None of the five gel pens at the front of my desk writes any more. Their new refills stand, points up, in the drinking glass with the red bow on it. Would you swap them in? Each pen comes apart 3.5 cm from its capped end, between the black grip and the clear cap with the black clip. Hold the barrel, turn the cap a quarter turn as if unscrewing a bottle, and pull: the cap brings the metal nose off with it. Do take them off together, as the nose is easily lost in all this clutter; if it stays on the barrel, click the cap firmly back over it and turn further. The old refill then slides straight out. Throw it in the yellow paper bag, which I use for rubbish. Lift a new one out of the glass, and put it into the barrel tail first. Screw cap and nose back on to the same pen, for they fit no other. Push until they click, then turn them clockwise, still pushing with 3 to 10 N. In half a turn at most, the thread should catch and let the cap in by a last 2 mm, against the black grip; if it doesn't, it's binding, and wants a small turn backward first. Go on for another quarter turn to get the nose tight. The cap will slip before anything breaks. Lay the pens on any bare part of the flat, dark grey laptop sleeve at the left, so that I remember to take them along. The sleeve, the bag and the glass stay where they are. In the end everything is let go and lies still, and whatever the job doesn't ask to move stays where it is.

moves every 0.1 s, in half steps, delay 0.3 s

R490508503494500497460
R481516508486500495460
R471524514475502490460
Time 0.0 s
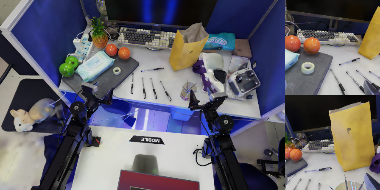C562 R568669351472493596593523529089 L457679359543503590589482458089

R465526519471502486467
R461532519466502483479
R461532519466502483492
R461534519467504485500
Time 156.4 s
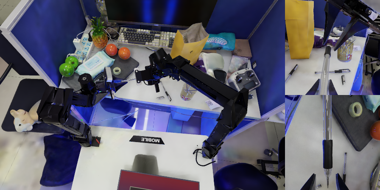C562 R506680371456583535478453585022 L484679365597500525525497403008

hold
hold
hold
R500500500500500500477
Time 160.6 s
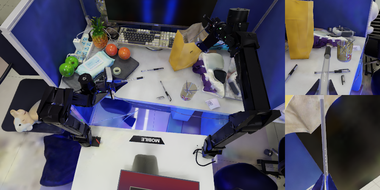C562 R576627411488544589420443518002 L484679365597500525525497403008

R500488526511498491498
R500490522509498493498
R500492522507498493498
R499492518505498494498
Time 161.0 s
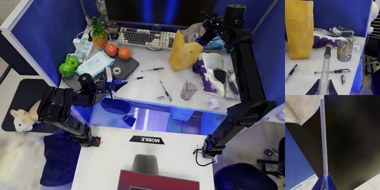C562 R576626420489538592416447512002 L484679365597500525525497403008

R499492516505500494498
R499494516506500496498
R499494516508500495498
R499494514506498496498
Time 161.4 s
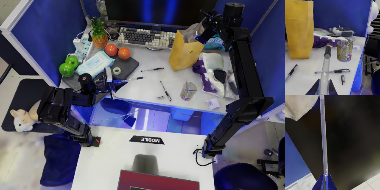C562 R576626423490535593414450509002 L484679365597500525525497403008

R501494508
R500496502
R500494500
R500494500
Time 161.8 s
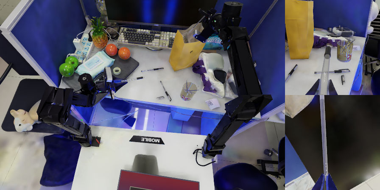C562 R576626426490533594413451508002 L484679365597500525525497403008

R500496500
hold
hold
R500498500500500500514
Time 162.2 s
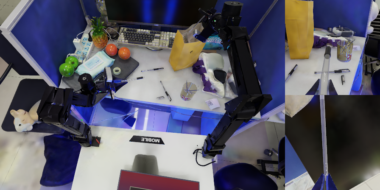C562 R576625426490533594413452507002 L484679365597500525525497403008

R500500500500500500514
R500500500500500500511
hold
hold
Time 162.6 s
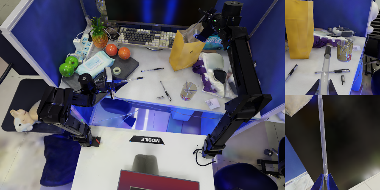C562 R576625426490532594413452507014 L484679365597500525525497403008

hold
hold
R500500500496516545500
R500502500489530589500
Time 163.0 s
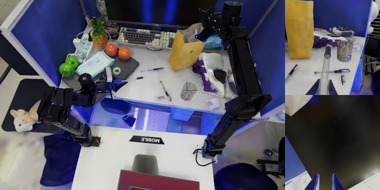C562 R576625426490532594413452507015 L484679365597500525525497403008

R500500500486538618500
R502500500486542626500
R502500500485542628500
R502500500485542628500
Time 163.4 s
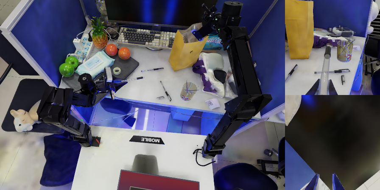C562 R575625426490533594433428518015 L484679365597500525525497403008

R503504484483532586500
R505512469480520544500
R511522445471516518500
R514520429467516513500
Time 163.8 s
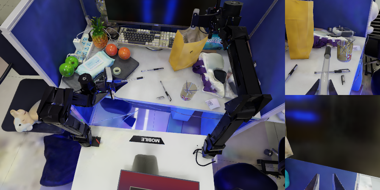C562 R575625426490534594504406534015 L484679365597500525525497403008

R515528420463518511500
R515538420459518511500
R510530447470512506500
R510534447472512506500
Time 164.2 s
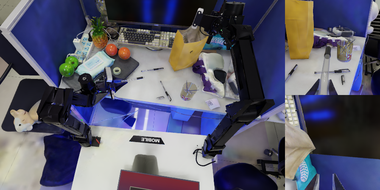C562 R576629416494548588521415548015 L484679365597500525525497403008

R509538439469514509500
R508530451474512506500
R506536451472512506500
R505546445468514507500
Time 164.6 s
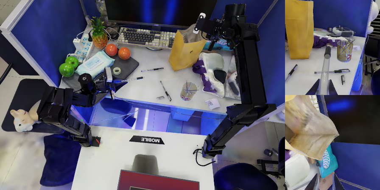C562 R578634406498564577529426561015 L484679365597500525525497403008

R506540453474512506500
R504546453474512504500
R504554450470512504500
R502550454472512504500
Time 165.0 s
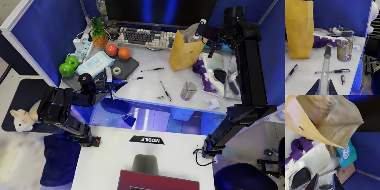C562 R579641397500576565536439571015 L484679365597500525525497403008

R502556456472512504500
R500562456470512504500
R501560458472512502500
R499562458472512502500
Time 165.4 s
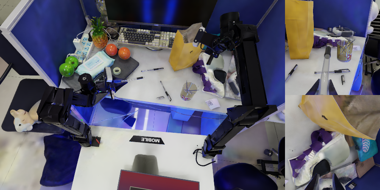C562 R579649389501585553541451577015 L484679365597500525525497403008

R500568456470512502500
R501562458472512502500
R499562458470512502500
R498568456468514503500
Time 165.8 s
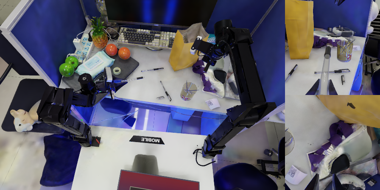C562 R579662382503593536548467581015 L484679365597500525525497403008

R498566456470512502500
R499560458472512504500
R497552464474510504500
R497548466476508504500
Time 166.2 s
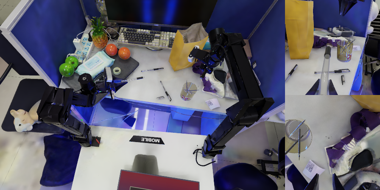C562 R579672376504597522553479582015 L484679365597500525525497403008

R498540470480508502500
R498530474484506501500
R498524478486506501500
R498522478486504501500
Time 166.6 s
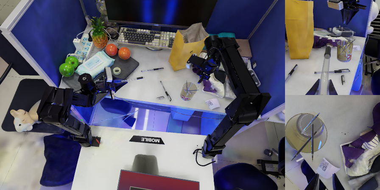C562 R578681371502600509557491581015 L484679365597500525525497403008

R498520480488504501500
R500518480488504501500
R500516480488504501500
R498518480488504501500
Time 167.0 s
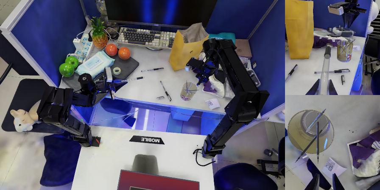C562 R578684369502600504559496580015 L484679365597500525525497403008

R499514482490504501500
R499508486492502501500
R499504488494502500500
R499504488494502500500
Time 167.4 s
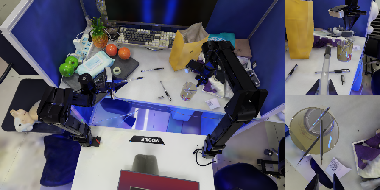C562 R578687367502600500560499580015 L484679365597500525525497403008

R501504488494502500500
R501504490
R499502490
R500502494
R500500496
hold
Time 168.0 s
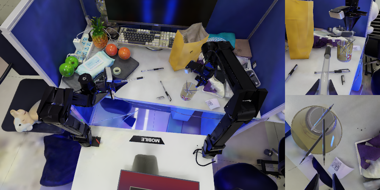C562 R578688366502600498561501579015 L484679365597500525525497403008

hold
hold
hold
R500520496500496500500
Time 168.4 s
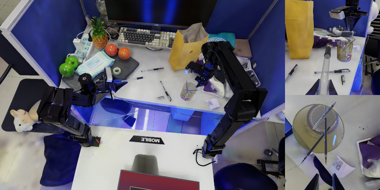C562 R578688366502600497561501579015 L484679365597500525525497403008

R498542494500492500500
R498552498502492500500
R499552506506494501500
R499538508506496501500
R499524508
R499508508
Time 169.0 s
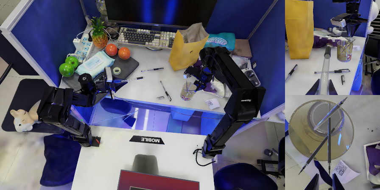C562 R578697363502600495559503580015 L484679365597500525525497403008

R499502506
R498500504
hold
R500498502502498500484
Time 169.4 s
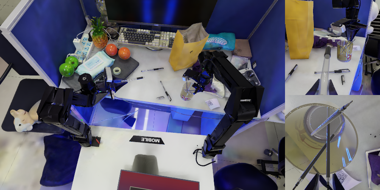C562 R578701364501600496559502581015 L484679365597500525525497403008

R500498504502498500484
R500498502502498500494
hold
hold
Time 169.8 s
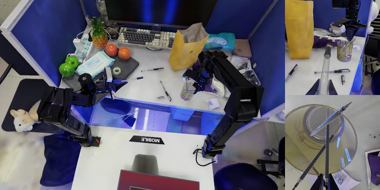C562 R578701364501600496559502581001 L484679365597500525525497403008

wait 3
R506478498
R511456493
R528432478
R543422466
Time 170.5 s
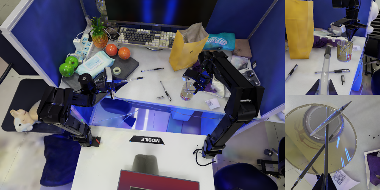C562 R578700364501600497558502581001 L484679365597500525525497403008

R541422458506500500499
R530426455516500501499
R511436461526498504499
R497448468533496505499
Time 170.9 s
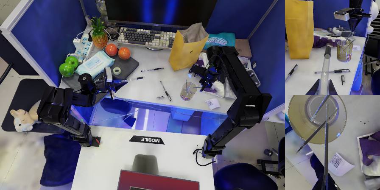C562 R584686361501600501559498581001 L484679365597500525525497403008

R467460493529482508499
R445464515525472508499
R430474528515464509499
R428476530511464509499
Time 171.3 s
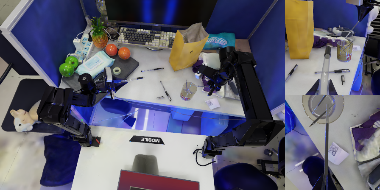C562 R584674355499598521556484581001 L484679365597500525525497403008

R448484524506474505499
R446488523504474506499
R438482527506470505499
R448486522504474506499
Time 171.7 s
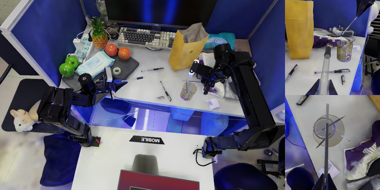C562 R573670359489596527540479589001 L484679365597500525525497403008

R446486525507472507499
R438486527509468507499
R450490520507474507499
R456494522507474509499
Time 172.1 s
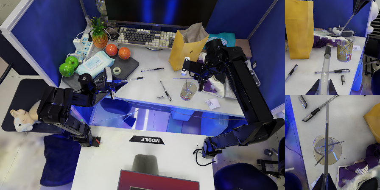C562 R562667363481594528523477595001 L484679365597500525525497403008

R450494526509468511499
R444500531513464517499
R446504529516462519499
R456510528518464523499
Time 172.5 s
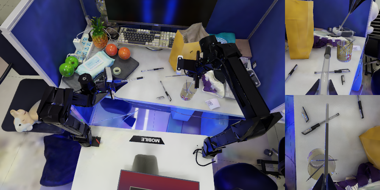C562 R554666366473592528509474596001 L484679365597500525525497403008

R462516527518464525499
R464516523516468523499
R461512519516472521499
R467510515511478517499
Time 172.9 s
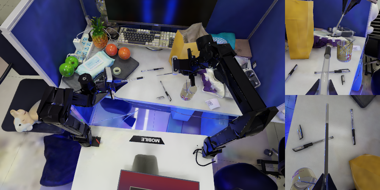C562 R545668371456585528491465593001 L484679365597500525525497403008

R473506510507486513499
R476504504505492508499
R478502502502494506499
R480500500502494506499
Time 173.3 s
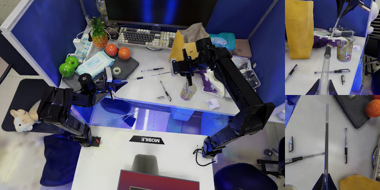C562 R540670374442577527481456588001 L484679365597500525525497403008

R480500500500496506499
R480502500
R484502499500498504499
R490502501
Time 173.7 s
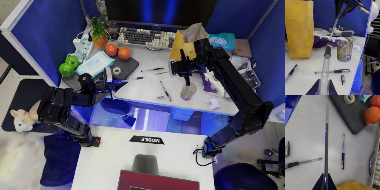C562 R537671374440575527479453586001 L484679365597500525525497403008

R494502500
R496500502
hold
hold
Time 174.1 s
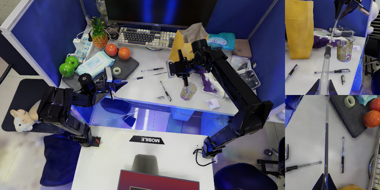C562 R535671374439574526478452585001 L484679365597500525525497403008

hold
R494506502
R492510503
R490514501
R488508499
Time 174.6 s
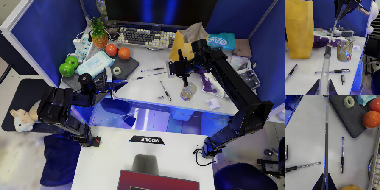C562 R534671374438574526479452585001 L484679365597500525525497403008

R486504499
R490502501
R498504502
R502504502
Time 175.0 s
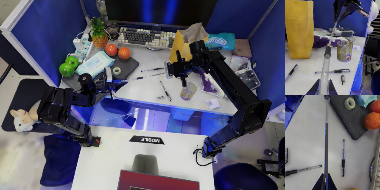C562 R532672374437574526479452585001 L484679365597500525525497403008

R502504502
hold
hold
hold
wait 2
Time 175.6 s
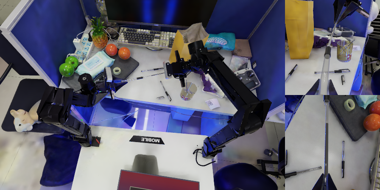C562 R531673374437574526479452585001 L484679365597500525525497403008

hold
R496500498
R494502499
R492500497
R492500497
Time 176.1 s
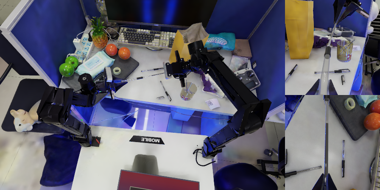C562 R531673374438574526479452585001 L484679365597500525525497403008

R492498495
R493494493
R495492490
R495490488
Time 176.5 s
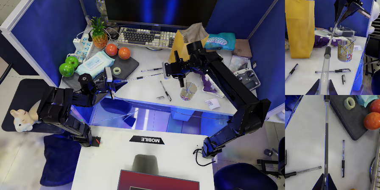C562 R531673374439574527480452586001 L483679365597500526526497403008

R493492491
R491496493
R492496495
R492496495
